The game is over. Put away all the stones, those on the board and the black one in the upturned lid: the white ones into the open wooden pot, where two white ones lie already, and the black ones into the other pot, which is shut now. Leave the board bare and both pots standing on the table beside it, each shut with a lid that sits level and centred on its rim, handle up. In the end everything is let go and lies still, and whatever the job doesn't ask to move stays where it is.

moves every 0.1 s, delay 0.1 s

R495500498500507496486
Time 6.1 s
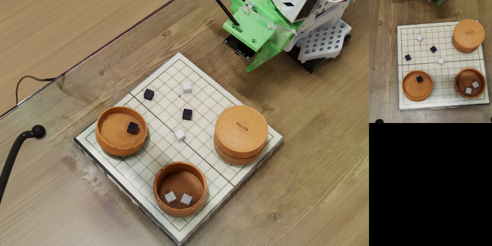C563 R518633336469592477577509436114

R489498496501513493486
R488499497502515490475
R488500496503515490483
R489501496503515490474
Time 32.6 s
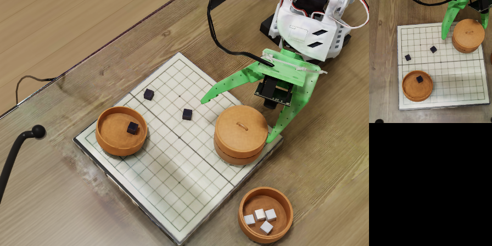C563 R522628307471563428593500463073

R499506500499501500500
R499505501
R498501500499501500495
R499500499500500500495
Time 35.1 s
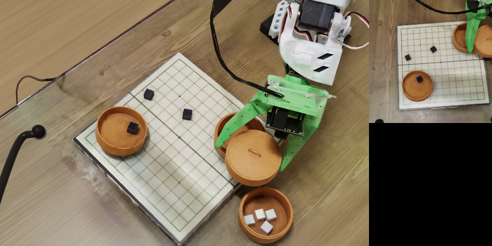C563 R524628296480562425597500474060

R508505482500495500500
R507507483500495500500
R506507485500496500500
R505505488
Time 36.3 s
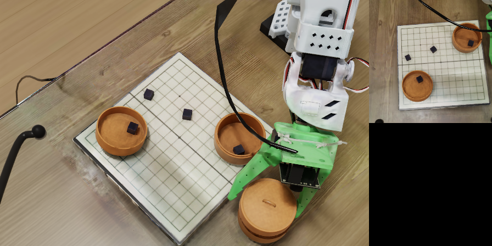C563 R528633286487563423599500483060

R502503500
R502501499
hold
hold
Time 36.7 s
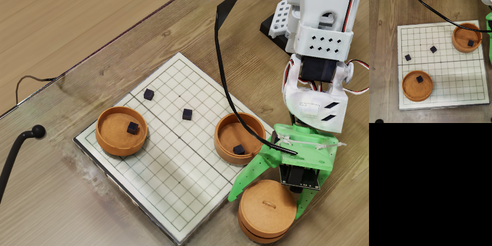C563 R528633286487563423599500483060

hold
hold
hold
hold
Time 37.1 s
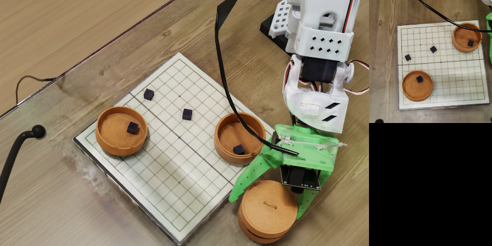C563 R528634286487563423599500484060

R500500500500500500514
R500500500500500500512
R500500500500500500509
hold
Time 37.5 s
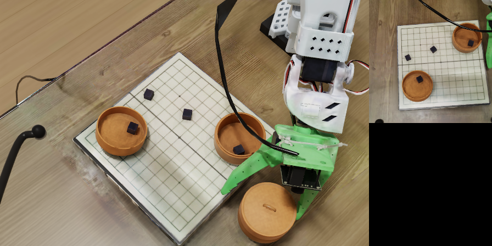C563 R528634286488563423599500484071

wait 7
R503490499500498500500
R507480498500497500500
R494478506505499504495
R479482516510502507495
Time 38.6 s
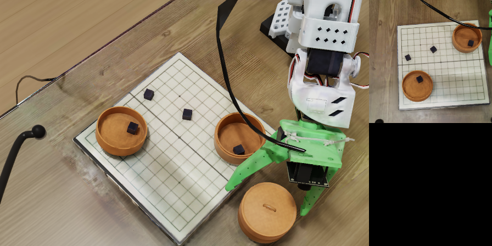C563 R530631286489566425599500486071

R481488513507503505500
R481489513507504504493
R477489520512505504493
R471489523514507504489
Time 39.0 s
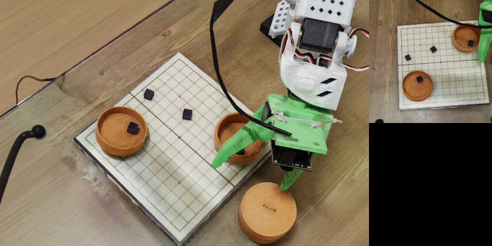C563 R523627293483576438598508483064

R471492524514507503493
R472495525515508500490
R472498525515508499493
R471499525515508497489
